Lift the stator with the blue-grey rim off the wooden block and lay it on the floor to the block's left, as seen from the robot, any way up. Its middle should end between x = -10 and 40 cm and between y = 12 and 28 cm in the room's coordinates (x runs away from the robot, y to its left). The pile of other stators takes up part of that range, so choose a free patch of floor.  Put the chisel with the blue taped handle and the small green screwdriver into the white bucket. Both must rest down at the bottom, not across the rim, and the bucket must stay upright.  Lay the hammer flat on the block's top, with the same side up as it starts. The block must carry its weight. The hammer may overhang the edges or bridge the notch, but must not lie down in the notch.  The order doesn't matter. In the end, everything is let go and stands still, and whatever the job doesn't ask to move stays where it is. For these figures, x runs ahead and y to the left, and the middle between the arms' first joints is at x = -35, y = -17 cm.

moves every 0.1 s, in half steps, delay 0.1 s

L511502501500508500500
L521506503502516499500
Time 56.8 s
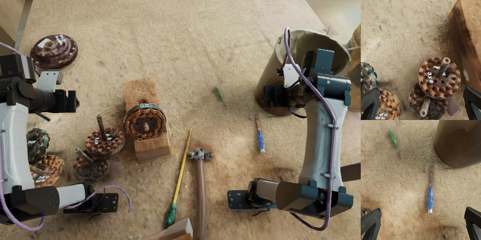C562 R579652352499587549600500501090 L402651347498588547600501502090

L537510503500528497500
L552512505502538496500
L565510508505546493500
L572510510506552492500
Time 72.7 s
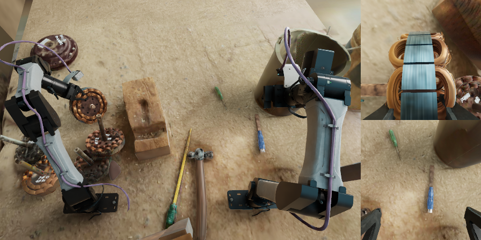C562 R579652352499587549600500501090 L392699386556582513576456452032

L478526495498506501537
L478510487496502501523
L474492488498500504532
L470486486498498504521
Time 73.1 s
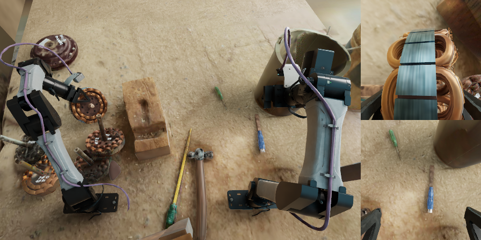C562 R579652352499587549600500501090 L390703388556582513574457449078

L465476490501498510511
L462466493504498517500
L456454495507498526500
L452442499510498531500
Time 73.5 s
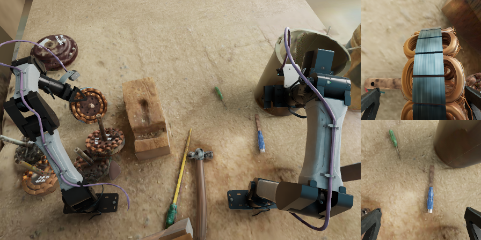C562 R579652352499587549600500501090 L386700388552584515576462447089

L460416503517494538500
L471398503519492544500
L496380501520486548500
L515376503522480553500
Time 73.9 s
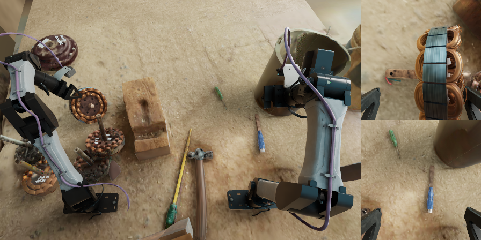C562 R579652352499587549600500501090 L382690390537590524582481446089

L525400502518480545500
L515422503514478538500
L490454503509480526500
L476476500504480517500
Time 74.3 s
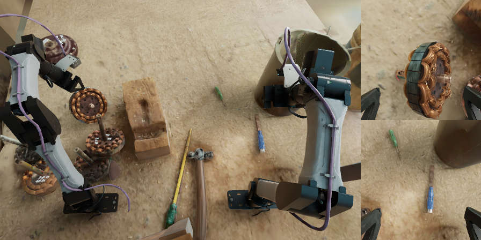C562 R579652352499587549600500501090 L390678391521593531585499447089

L473486497500484513500
L479486494501486510500
L482484494502488509500
L485484495504490507500
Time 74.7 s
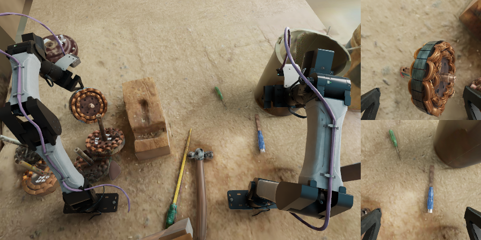C562 R579652352499587549600500501090 L388678391517593531586501449089

L486482496504490507500
L488482495502492506500
L488480495504492507500
L488480495504492507500
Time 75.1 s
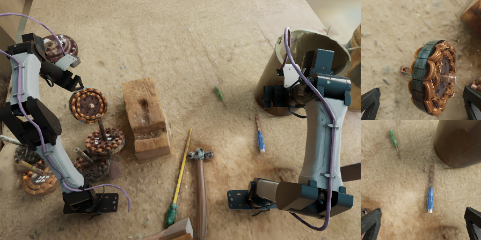C562 R579652352499587549600500501090 L388679391517593531586501449089

L488480495504492507500
L488480495504492507500
L488480495502492506500
L489480496504492505500
L492482497504494505500
L495482497505496503500
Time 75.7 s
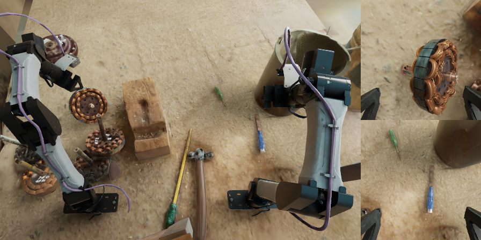C562 R579652352499587549600500501090 L388678390515594531587502451089

L495482497505496503500
L495484497
L495486497
L495488497
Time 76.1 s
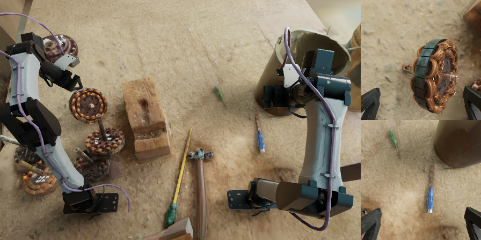C562 R579652352499587549600500501090 L387678390515594532587503451089

L495488497
L495486497
L495486497
L495486497
L495486497
L514488485501494502500
L532492473501494502500
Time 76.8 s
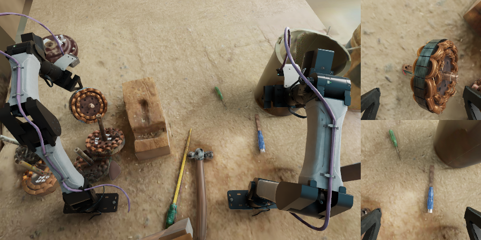C562 R579652352499587549600500501090 L387677390514594532588503452089

L556496460498492501500
L570498459500492503500
L575498462501492502500
L551500477501492502500
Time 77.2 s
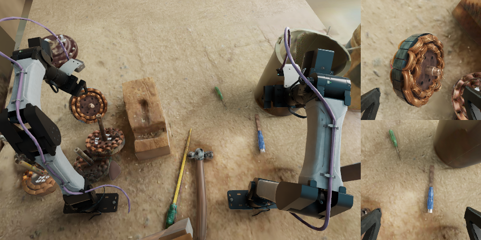C562 R579652352499587549600500501090 L398677381513594530589502454089

L546502477501490502500
L552506474501488502500
L564512461498488501500
L556502470500490500500
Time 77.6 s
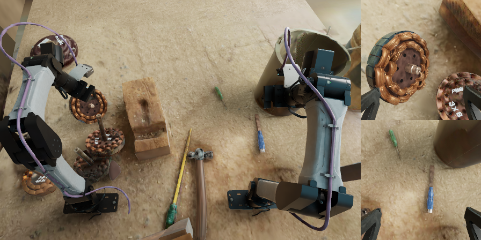C562 R579652352499587549600500501090 L407679375512595530590502457089

L555500472501490502500
L556504470500488503500
L564512458497486503500
L555508469498490501500
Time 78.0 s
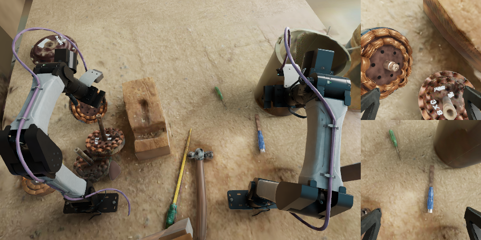C562 R579652352499587549600500501090 L418679368511595529591503459089

L552506469498488501495
L554506467498486501495
L563510459498486501500
L555508466498488501500
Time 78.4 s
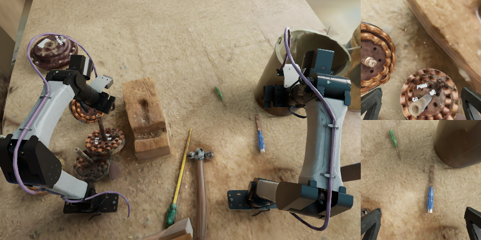C562 R579652352499587549600500501090 L428679362510595529592502461085

L551508467498486501500
L554510467498484501500
L561514458497484503500
L552510466497486503500
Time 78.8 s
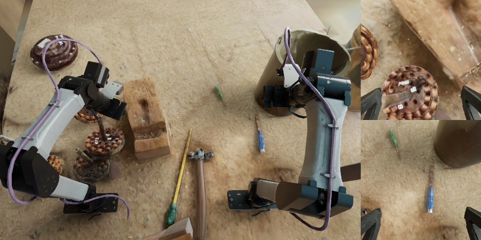C562 R579652352499587549600500501090 L439680355509596528593501464085

L549510468497484503500
L549514465497482503500
L559518458495484504500
L550516463497486503500
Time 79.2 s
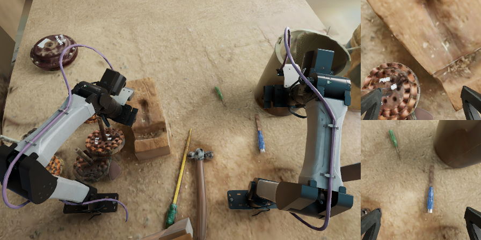C562 R579652352499587549600500501090 L449682349508596527594501467085

L548516467497484503495
L548520464498482504495
L560522459497482505500
L549522465497486505500
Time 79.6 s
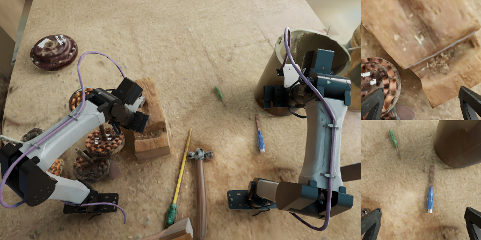C562 R579652352499587549600500501090 L459683342508596527595500470080

L548526470497484505500
L551532470495482507500
L561536466495484507500
L553532473495486507500
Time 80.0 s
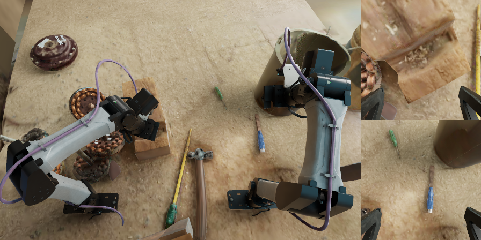C562 R579652352499587549600500501090 L468686335507597524596500473080

L554528477498484507500
L561524479501484504500
L570526474501484504500
L558524479501486504500
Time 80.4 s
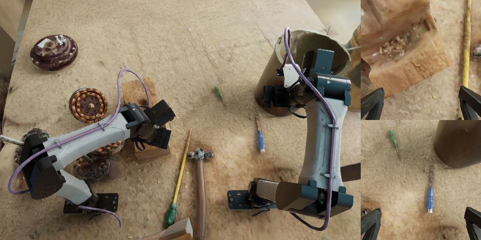C562 R579652352499587549600500501090 L478690329505597522597500477080

L558526479501486504500
L560526478501484504500
L570530471501486504500
L559528476501488504500
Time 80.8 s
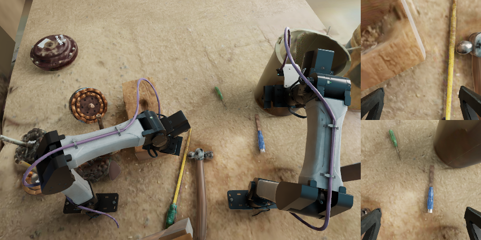C562 R579652352499587549600500501090 L488693323505598521598499481080

L559530476500488506495
L560530475501486507495
L569534470501486507500
L552534471501488510500
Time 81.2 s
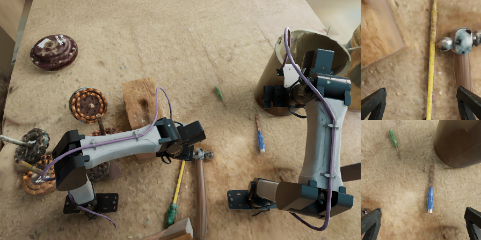C562 R579652352499587549600500501090 L500696318506598521599498485075

L546536471501488510500
L543532476501488510500
L543532476501490510500
L534532476499492511500
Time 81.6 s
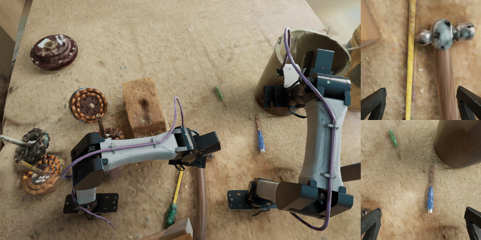C562 R579652352499587549600500501090 L510699313506598520599496488075

L524530479500492513500
L515528484500492513500
L511528488500494513500
L505528490500496513500
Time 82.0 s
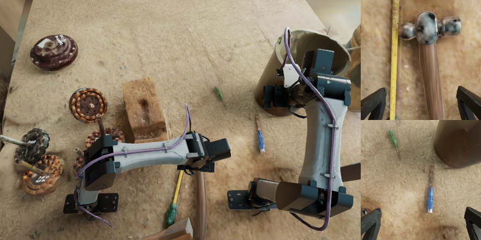C562 R579652352499587549600500501090 L515701310506598519600496491075

L503526492500496513500
L502526490500496513500
L504526489500498513500
L502526490502498514500
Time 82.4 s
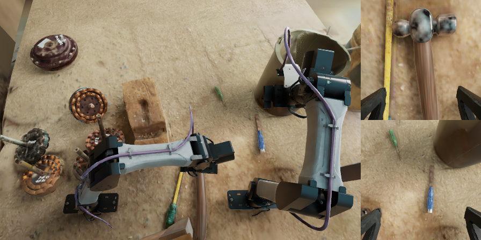C562 R579652352499587549600500501090 L517701309506598519600496493075

L499526493502498514500
L492524497502498514500
L489522499502500514500
L487522500502500514500
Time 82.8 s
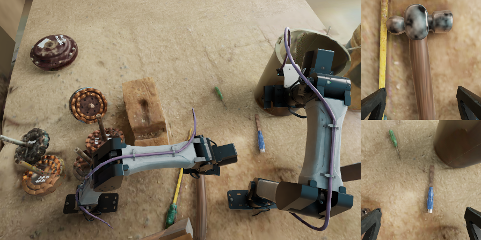C562 R579652352499587549600500501090 L519702308505598519600496494075

L487522500502500514500
L487522500500500513500
L489522502500500513500
L490522501500500513500
L489522499500500513500
L489522499500500513500
L490522501500500513500
L490522501500500513500
L490522501500500513500
L489522499500500513500
L489522499502500514500
L489520502502500511500
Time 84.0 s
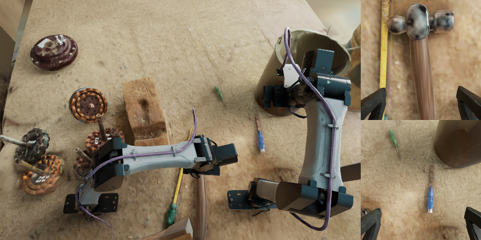C562 R579652352499587549600500501090 L518703308504598519600498494075

L490514501502500509500
L493512501502500509500
L491512502502500509500
L491512502502500509500
L491512502502500509500
L493512501502500509500
L493512501502500509500
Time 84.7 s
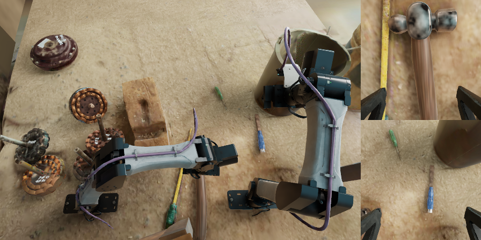C562 R579652352499587549600500501090 L518703308503598518600499494075

L493512501504500507500
L493510501502500506500
L493508501502502506500
L493508501502502506500
L494530500502500506500
L497550497502496506500
L499580493502494506495
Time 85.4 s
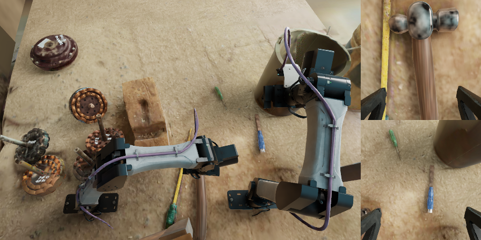C562 R579652352499587549600500501090 L518704308502598519600499494075

L502602490502492506495
L503596492504492505500
L507584496504494502500
L508572501504496499500
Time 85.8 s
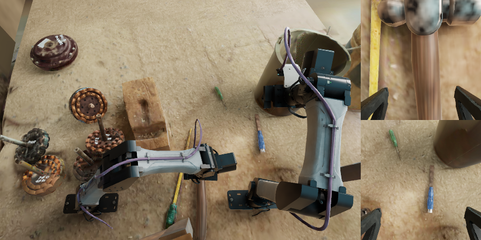C562 R579652352499587549600500501090 L518718306498598518600502498071

L505560503
L500554503
L497544503504498502495
L497536503503500503495
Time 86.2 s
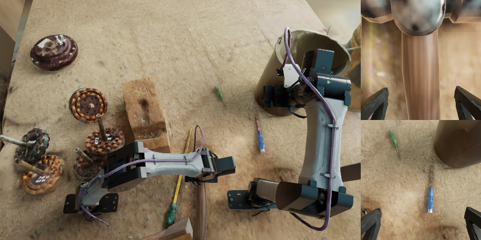C562 R579652352499587549600500501090 L519724306500598518600500499069

L494534502503500503493
L491534502
L490532501502500506460
L490526501502500506460
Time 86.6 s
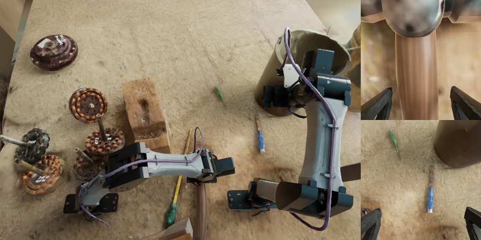C562 R579652352499587549600500501090 L520726306501598519600499499045

L490524501502500506460
L490522501502500506462
L489522499502500506462
L489522499502500506462
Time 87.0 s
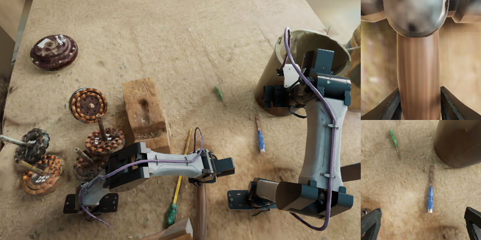C562 R579652352499587549600500501090 L520726306501598519600499499039

L496510501502500506490
L503496500502500506490
L513476500
L521454500
L518426500
L513400500
